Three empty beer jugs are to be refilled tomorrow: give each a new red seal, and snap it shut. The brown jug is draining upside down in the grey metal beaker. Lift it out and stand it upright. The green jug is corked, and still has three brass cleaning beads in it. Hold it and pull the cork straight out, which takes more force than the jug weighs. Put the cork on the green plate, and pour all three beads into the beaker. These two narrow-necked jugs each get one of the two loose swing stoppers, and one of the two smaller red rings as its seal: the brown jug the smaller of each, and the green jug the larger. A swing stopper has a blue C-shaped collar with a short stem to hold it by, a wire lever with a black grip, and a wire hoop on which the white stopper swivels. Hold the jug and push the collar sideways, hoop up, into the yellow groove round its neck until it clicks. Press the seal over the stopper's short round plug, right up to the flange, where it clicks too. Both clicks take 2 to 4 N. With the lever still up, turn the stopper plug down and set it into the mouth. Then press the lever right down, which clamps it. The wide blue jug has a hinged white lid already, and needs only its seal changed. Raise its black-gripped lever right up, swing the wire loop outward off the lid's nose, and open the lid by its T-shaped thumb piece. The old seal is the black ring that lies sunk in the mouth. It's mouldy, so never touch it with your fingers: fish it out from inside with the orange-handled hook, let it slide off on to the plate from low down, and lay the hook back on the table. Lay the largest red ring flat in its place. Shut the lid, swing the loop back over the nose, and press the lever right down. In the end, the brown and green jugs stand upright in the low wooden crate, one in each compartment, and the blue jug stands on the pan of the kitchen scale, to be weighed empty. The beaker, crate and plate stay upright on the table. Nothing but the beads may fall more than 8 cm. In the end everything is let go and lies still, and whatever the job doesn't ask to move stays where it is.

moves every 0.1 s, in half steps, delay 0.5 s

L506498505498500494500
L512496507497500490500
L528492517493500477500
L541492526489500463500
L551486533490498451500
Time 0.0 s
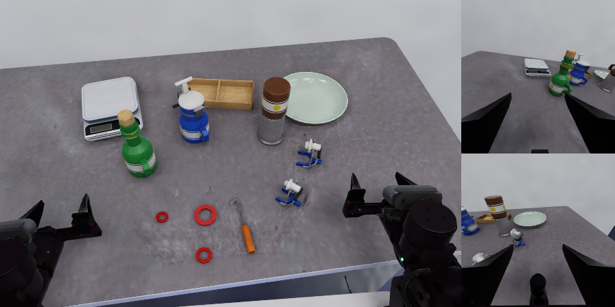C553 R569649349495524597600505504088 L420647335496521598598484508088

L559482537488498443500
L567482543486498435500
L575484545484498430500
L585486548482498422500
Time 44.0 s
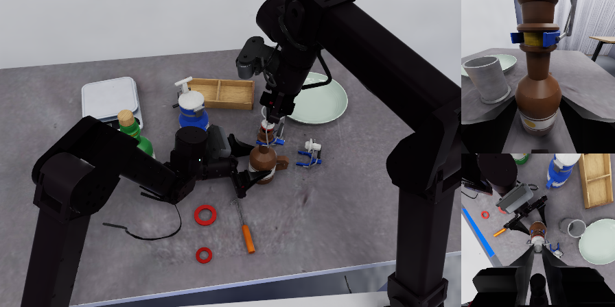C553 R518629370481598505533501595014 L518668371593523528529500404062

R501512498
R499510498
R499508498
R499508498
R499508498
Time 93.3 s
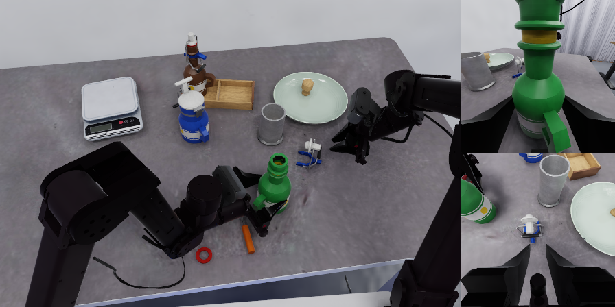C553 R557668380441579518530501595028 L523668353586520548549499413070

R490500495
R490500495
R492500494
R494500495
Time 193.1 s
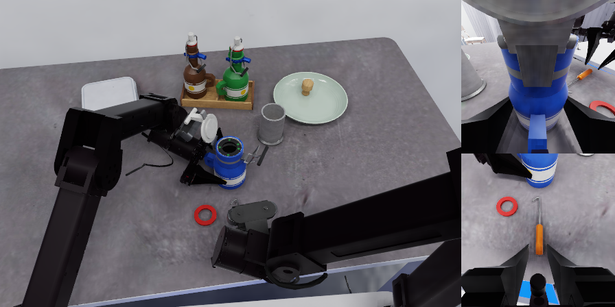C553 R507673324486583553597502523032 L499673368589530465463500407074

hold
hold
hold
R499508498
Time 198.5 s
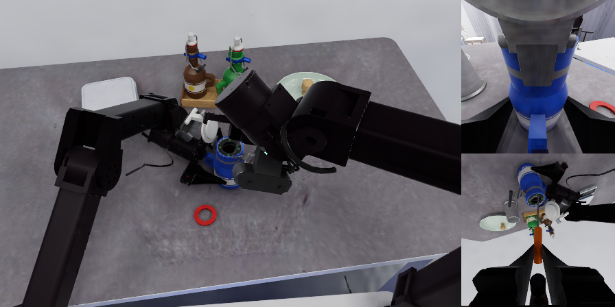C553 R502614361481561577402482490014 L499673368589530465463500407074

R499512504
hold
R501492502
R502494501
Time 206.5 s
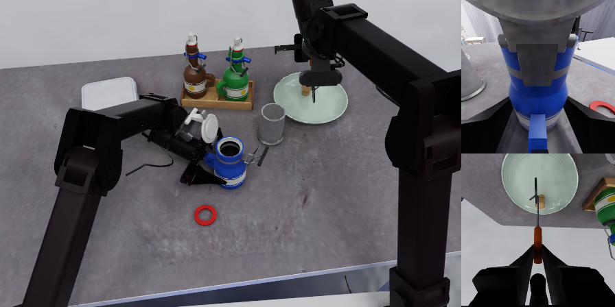C553 R548633427515571569401512509014 L499673368589530465463500407074

R515514502507502531490
R517510501507502533490
R519506501508504535490
R519504501509504537490
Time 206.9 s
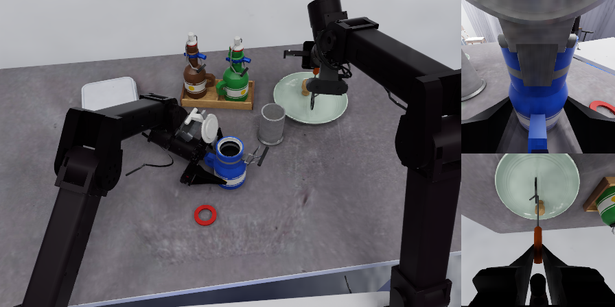C553 R552640428507572569401498512014 L499673368589530465463500407074

R521504500509504539490
R521504500507504540490
R521502500507504540490
R519502501509504539490
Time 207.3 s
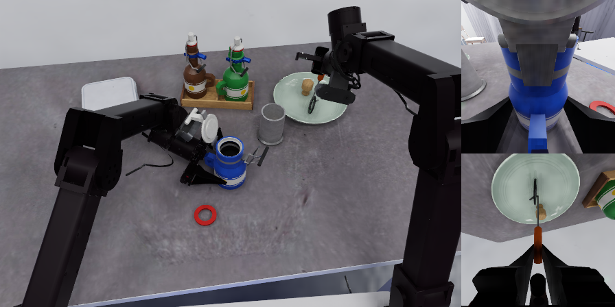C553 R557644427496571570403480515014 L499673368589530465463500407074

R516504499509502537490
R516506499509502537490
R516506497508502535490
R514510498507502538490
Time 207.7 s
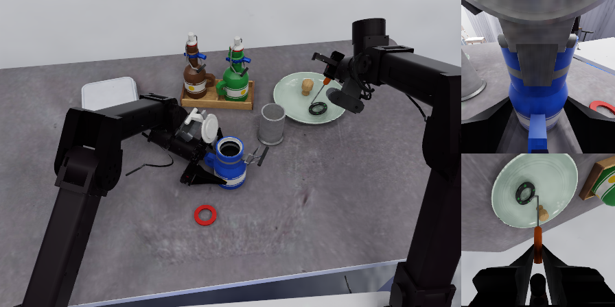C553 R563648426485567573411459519014 L499673368589530465463500407074

R510512497508502541490
R502510499507502538490
R494508500505502532490
R490498501506500521490
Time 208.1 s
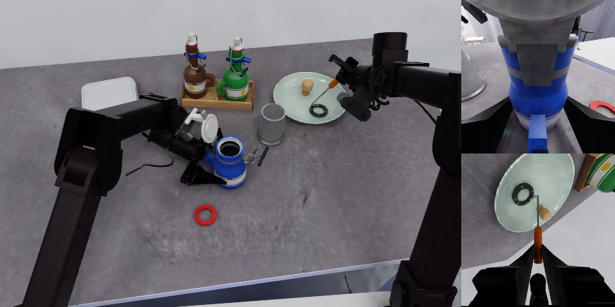C553 R569652425475561575422441521014 L499673368589530465463500407074

R492496500503498512490
R494494500502498508490
R494496500502498506490
R494496500502496506490
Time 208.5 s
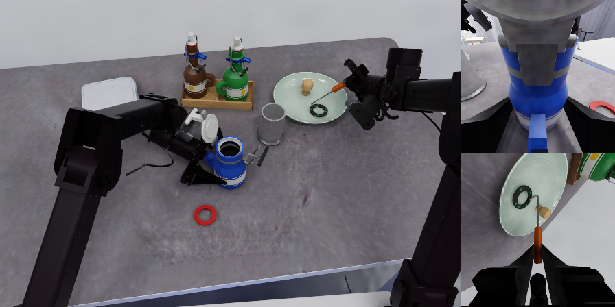C553 R571655424466552578436426521014 L499673368589530465463500407074

R494496500
R496498499
hold
hold
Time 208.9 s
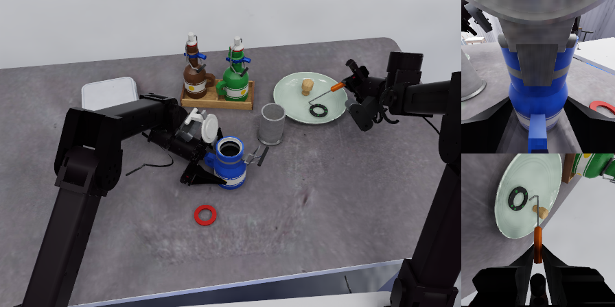C553 R571655425465550579438424521014 L499673368589530465463500407074

hold
hold
hold
R496492501
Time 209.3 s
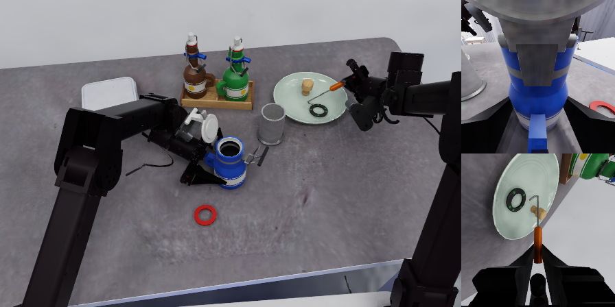C553 R570654424463549579440423520014 L499673368589530465463500407074

R492486500
R479468493495504504490
R471452487490508507490
R487468468477518515490
R508500450465526523490
R520526438456530527490
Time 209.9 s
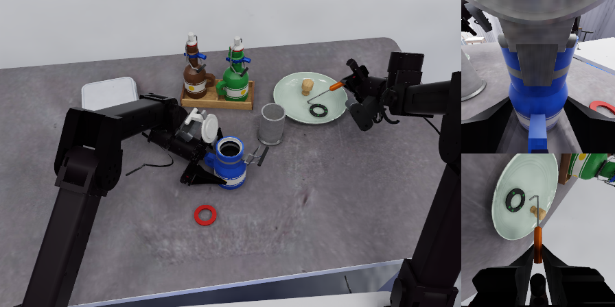C553 R570654424462549578440423520014 L499673368589530465463500407074

R521532436454530528490
R519528434456530527490
R514528433456530527490
R505528430456530527490
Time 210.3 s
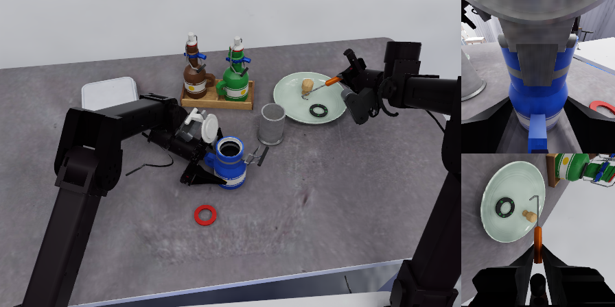C553 R567649419464555575449421534014 L499673368589530465463500407074

R496526428456528529490
R483524428456528529490
R475524426456528529490
R457524423458528529490
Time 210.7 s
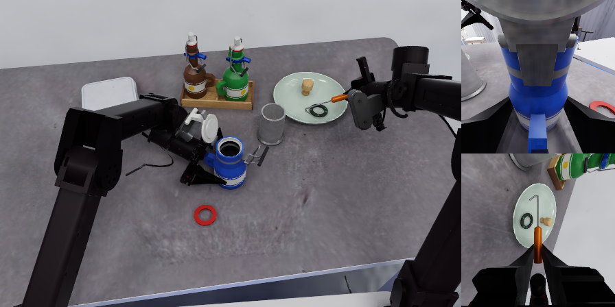C553 R570654408466569564472427563014 L499673368589530465463500407074

R444522420459528531490
R436520421459528531490
R434520421457528531490
R431520420457528531490
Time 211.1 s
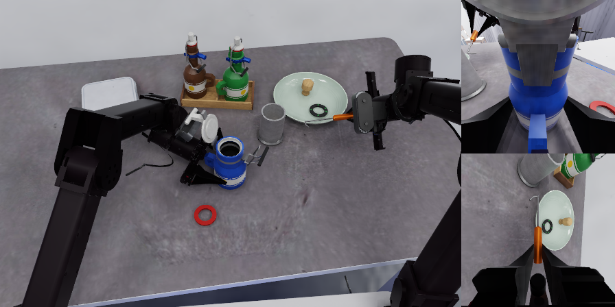C553 R569659397464577552494442581014 L499673368589530465463500407074

R431520420457528531490
R444522435465524525490
R456524450473518520490
R476530476487510512490
